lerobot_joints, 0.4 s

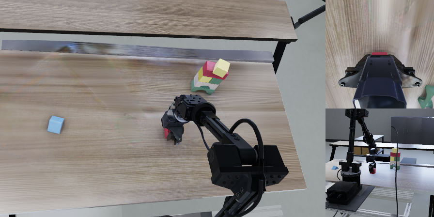R joints -4 15 32 2 44 -95, 281 -19 27, -2 0 -100, 100 -1 -2, 30. Camera 5 250 798, 38 -29 -88, -13 -96 26
{"j1.pos": -4.0, "j2.pos": 15.4, "j3.pos": 31.6, "j4.pos": 2.1, "j5.pos": 44.0, "j6.pos": -95.2, "grip.pos": 58}

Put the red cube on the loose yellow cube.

{"j1.pos": -7.0, "j2.pos": 6.3, "j3.pos": 18.8, "j4.pos": 1.4, "j5.pos": 65.0, "j6.pos": -90.6, "grip.pos": 0}
